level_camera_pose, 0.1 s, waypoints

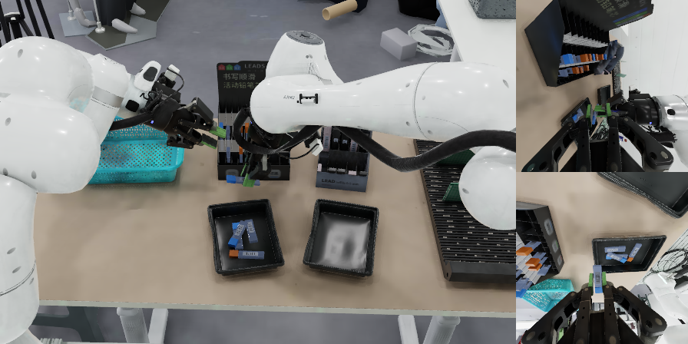R -20 852 912, -30 95 -3, 15 2 -99, 15. L -89 799 980, 85 53 2, 53 -85 -8, 27. Camera 968, 0 68 74, 100 0 0
R495713478470595497515502401015 L478700495585553502553415492027

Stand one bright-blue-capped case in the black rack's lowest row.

R495711487458591501495499400000 L478700495585553501553415493027
